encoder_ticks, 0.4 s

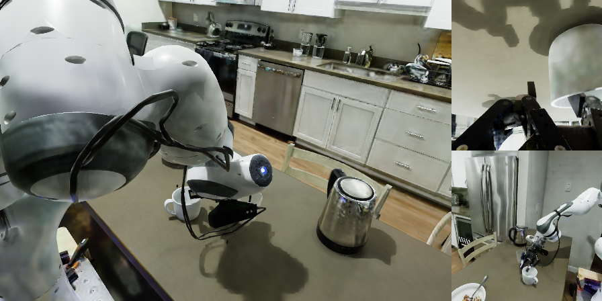R joints 90 -41 -108 -145 18 149 -109, 458 40 66, 13 72 -68, -96 26 9, 40. Camera -4 -505 623, 63 61 -49, 71 -70 5
3074,1587,818,396,2256,3746,811,40

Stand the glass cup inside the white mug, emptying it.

3068,1590,825,397,2262,3738,815,41
